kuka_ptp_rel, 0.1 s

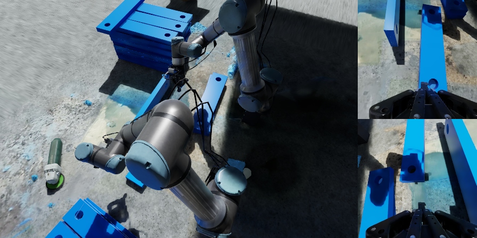R joints 75 -63 116 -125 -73 77, 479 -209 150, -22 36 -91, 97 -3 -25, 1. L joints 92 -60 113 -134 -110 -87, 507 362 157, -13 -35 -93, -99 1 14, 0. Camera 57 624 1212, 25 -49 -83, -89 -46 0

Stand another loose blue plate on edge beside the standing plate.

R: PTP_REL {A1 0.74, A2 3.46, A3 -2.02, A4 2.52, A5 0.79, A6 1.15}
R: GRIP(0.0)
L: PTP_REL {A1 0.52, A2 3.90, A3 -3.47, A4 8.16, A5 0.99, A6 -0.01}
L: GRIP(0.2)
